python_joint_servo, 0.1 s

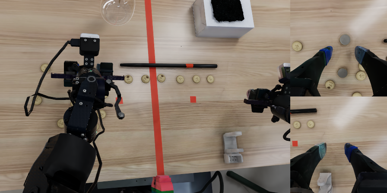R joints -5 44 -15 91 45 -16 -44, 287 -262 90, 49 -3 -87, -7 -100 0, 33. L joints -27 -22 42 53 -43 13 31, 375 183 29, 53 0 -85, -3 -100 -1, 44. Camera 151 201 701, 20 -24 -95, -6 -97 23
right.servo_j([-0.082, 0.767, -0.262, 1.593, 0.791, -0.286, -0.774])
right.gripper.move(0.033)
left.servo_j([-0.464, -0.392, 0.727, 0.924, -0.749, 0.234, 0.539])
left.gripper.move(0.044)

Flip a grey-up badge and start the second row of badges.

left.servo_j([-0.471, -0.382, 0.725, 0.911, -0.753, 0.222, 0.531])
left.gripper.move(0.045)
